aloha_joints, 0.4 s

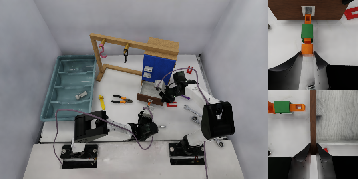R joints 9 86 55 -40 -35 -59, 284 -188 91, 17 60 -78, 96 -27 -1, 10. L joints -82 111 53 17 -58 -36, 196 -84 60, 90 -26 -34, -28 -96 0, 23. Camera -167 10 942, 53 -2 -85, -2 -100 1
[-1.425, 1.945, 0.931, 0.293, -1.015, -0.629, 0.25, 0.154, 1.508, 0.955, -0.700, -0.613, -1.037, 0.10]

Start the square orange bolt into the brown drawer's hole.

[-1.403, 1.951, 0.948, 0.310, -1.000, -0.602, 0.00, 0.154, 1.508, 0.955, -0.700, -0.613, -1.037, 0.00]
